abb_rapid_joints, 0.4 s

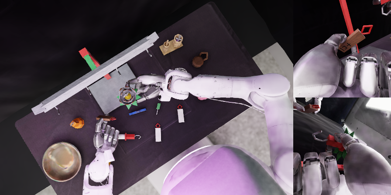R joints 64 -39 9 87 -43 -9 19, 467 41 236, -14 99 -1, -97 -14 20, 15, tips -47 -82 193, -45 -105 193, -27 -77 97, -7 -80 91, 11 -88 81. L joints 27 -59 40 99 43 -3 -11, 469 177 164, 67 -60 43, 6 -54 -84, 23, tips -47 79 192, -47 112 193, -27 77 97, -6 80 92, 12 87 83. Camera 379 24 1045, 6 -5 -100, -58 -81 0
T_ROB_R: MoveAbsJ [63.5,-39.2,8.8,86.8,-43.0,-9.1,18.8], vmax, fine, tool0;
T_ROB_R: g_MoveTo 14.6;
T_ROB_R: Set_thumb [-46.8,-82.0,192.6];
T_ROB_R: Set_index [-44.8,-105.1,193.5];
T_ROB_R: Set_middle [-27.1,-77.3,96.5];
T_ROB_R: Set_ring [-6.6,-79.8,90.9];
T_ROB_R: Set_little [11.0,-87.8,80.8];
T_ROB_L: MoveAbsJ [26.7,-59.1,40.1,98.5,42.6,-2.7,-11.3], vmax, fine, tool0;
T_ROB_L: g_MoveTo 23.1;
T_ROB_L: Set_thumb [-46.9,79.3,192.1];
T_ROB_L: Set_index [-47.2,111.9,193.1];
T_ROB_L: Set_middle [-27.2,77.1,97.1];
T_ROB_L: Set_ring [-6.4,80.3,92.2];
T_ROB_L: Set_little [12.0,87.4,83.2];

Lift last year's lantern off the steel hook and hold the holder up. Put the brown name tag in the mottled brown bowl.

T_ROB_R: MoveAbsJ [63.8,-36.7,7.2,82.3,-44.3,-2.7,22.7], vmax, fine, tool0;
T_ROB_R: g_MoveTo 0.0;
T_ROB_L: MoveAbsJ [27.3,-60.9,39.3,96.6,36.8,0.5,-11.7], vmax, fine, tool0;
T_ROB_L: g_MoveTo 3.2;
